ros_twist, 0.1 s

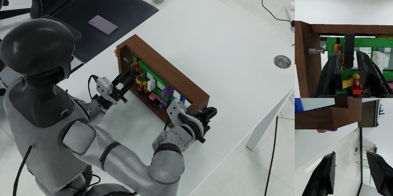R 319 -246 180, 88 4 -48, 48 -11 87, 46. L 296 39 132, 94 -6 35, -7 -100 1, 22. Camera -168 -475 1054, 40 38 -84, 69 -72 0

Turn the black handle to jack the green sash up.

right_twist: {linear: {x: 0.000, y: 0.000, z: 0.000}, angular: {x: 0.00, y: 0.00, z: 0.00}}
right_gripper: {position: 0.047}
left_twist: {linear: {x: 0.007, y: -0.001, z: 0.000}, angular: {x: 0.00, y: 0.00, z: 0.00}}
left_gripper: {position: 0.021}
